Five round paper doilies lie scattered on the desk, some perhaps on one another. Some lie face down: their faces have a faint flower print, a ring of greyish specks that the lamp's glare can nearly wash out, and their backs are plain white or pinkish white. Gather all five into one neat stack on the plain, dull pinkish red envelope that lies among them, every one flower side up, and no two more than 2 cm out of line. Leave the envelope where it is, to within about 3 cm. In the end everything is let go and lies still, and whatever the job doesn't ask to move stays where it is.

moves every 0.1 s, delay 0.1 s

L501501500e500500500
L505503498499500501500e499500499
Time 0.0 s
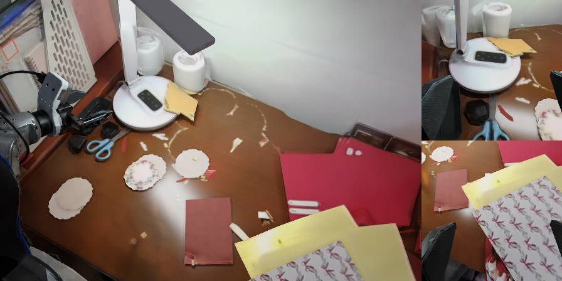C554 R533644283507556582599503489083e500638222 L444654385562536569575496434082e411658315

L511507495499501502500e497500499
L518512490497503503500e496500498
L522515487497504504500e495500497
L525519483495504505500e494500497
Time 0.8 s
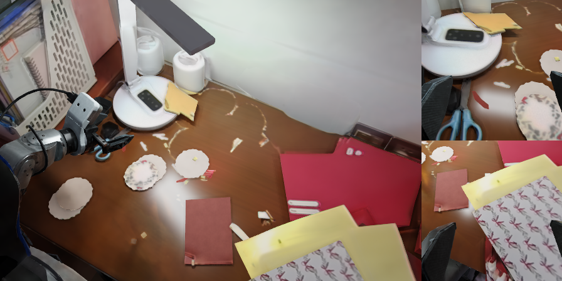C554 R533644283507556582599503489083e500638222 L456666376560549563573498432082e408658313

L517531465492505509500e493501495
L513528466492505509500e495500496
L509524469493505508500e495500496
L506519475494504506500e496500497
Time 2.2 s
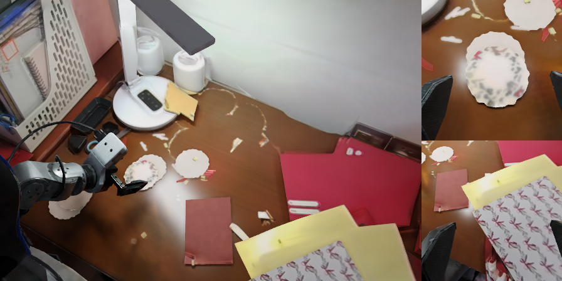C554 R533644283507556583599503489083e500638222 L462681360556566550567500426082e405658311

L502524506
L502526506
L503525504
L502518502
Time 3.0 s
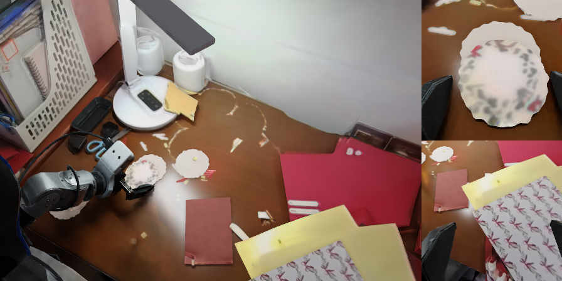C554 R533644283507556583599503489083e500638222 L464690363557563553568500427082e404659309

L496510496497500503471
L497510494497500503483
L496510494497500503490
L503499490497501503490
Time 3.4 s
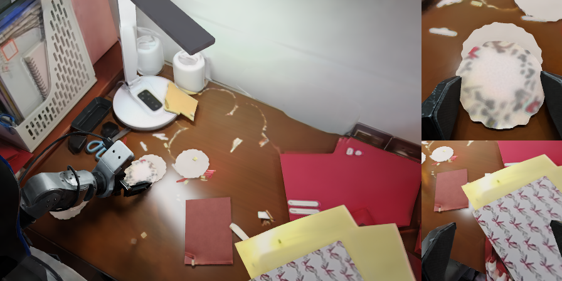C554 R533644283507556583599503489083e500638222 L464691363557563553568500427064e405659309

L509489486497502503490
L531481471497511503490
L553474461499519500490
L560474459501528499490
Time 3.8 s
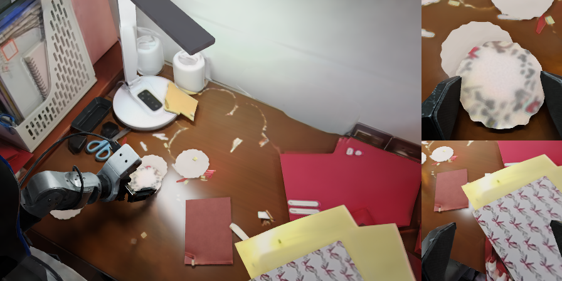C554 R533644283507556583599503489083e500638222 L470687357558567547563499422064e409659311

L554481460500532500490
L538488470500525500490
L526492479499515500490
L513496489499506500490
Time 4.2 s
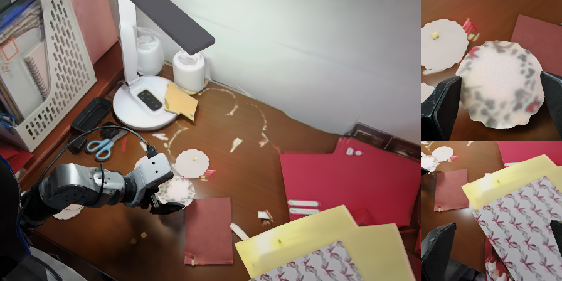C554 R533644283507556583599503489083e500638222 L487681346570566527536501407064e417657318

L508495496
L504496499
L504495501
L504495501
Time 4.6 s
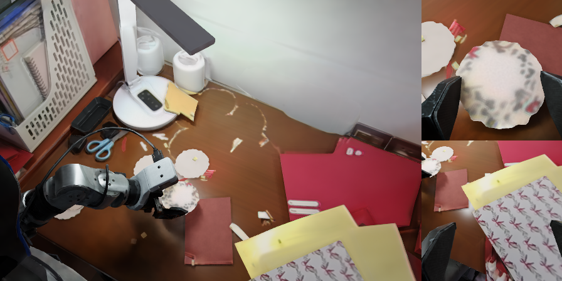C554 R533644283507556583599503489083e500638222 L489681344570567524533500406064e418657319

L504495501
L503496501
L502497500
L501498500
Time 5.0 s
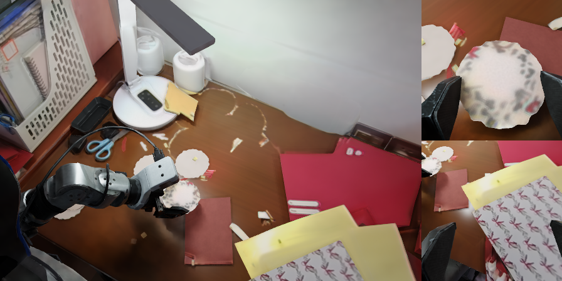C554 R533644283507556583599503489083e500638222 L490680344570567524533500405064e419656319

L501498500
hold
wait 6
L506501496
L512502492
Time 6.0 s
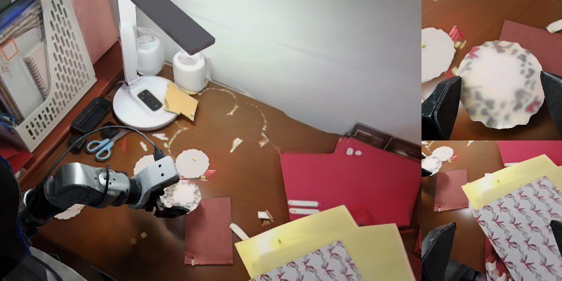C554 R533644283507556583599503489083e500638222 L490679344571566524532500405064e420657319

L520506488
L522511487
L524516487
L523518487
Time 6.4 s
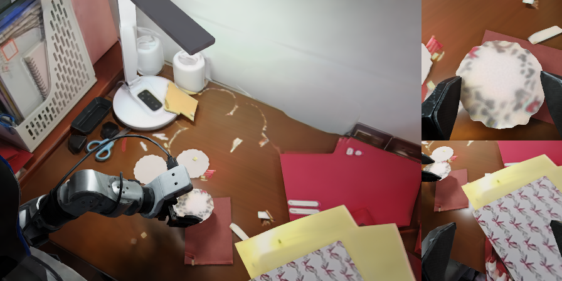C554 R533644283507556583599503489083e500638222 L498681338572566522531498405064e425657317

L518521490502500501490
L514522493
L508518496
L505514497
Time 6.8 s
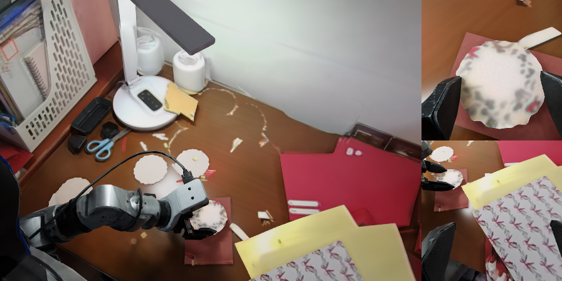C554 R533644283507556583599503489083e500638222 L504687335572566523532499405064e429658314

L501509499
L500506499
L500503498501501500518
L499503498501500500518
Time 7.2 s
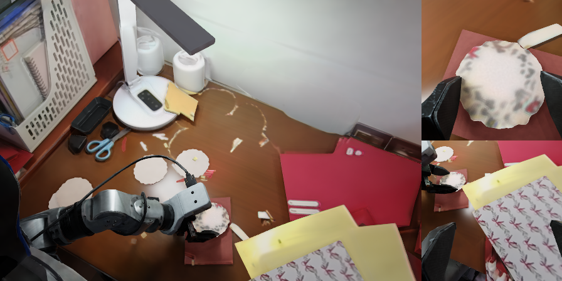C554 R533644283507556583599503489083e500638222 L505689335571566524532500405066e430658314

L499499498501500500513
L499494499
L497486506
L495481513
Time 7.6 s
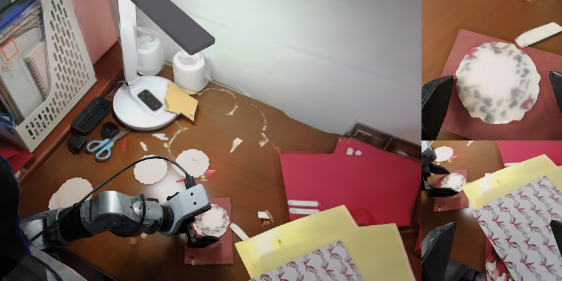C554 R533644283507556583599503489083e500638222 L504688335571566524532500405081e429658314

L488479532
L481480546
L474484559
L475487559
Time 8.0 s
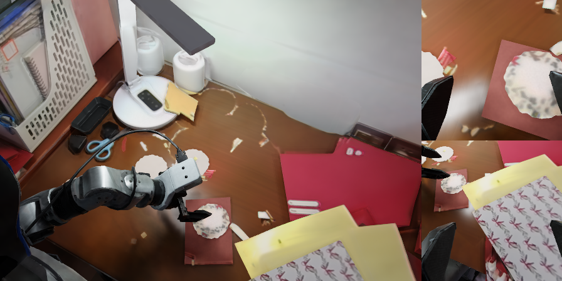C554 R533644283507556583599503489083e500638222 L499682348571566526532503405081e426654321

L475491556
L475494552
L484501536
L494506524
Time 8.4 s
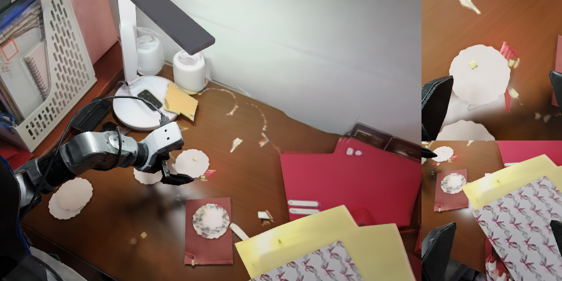C554 R533644283507556583599503489083e500638222 L490680365571566524532500405081e421648329

L500505511
L500500507
L500496506
L500496505
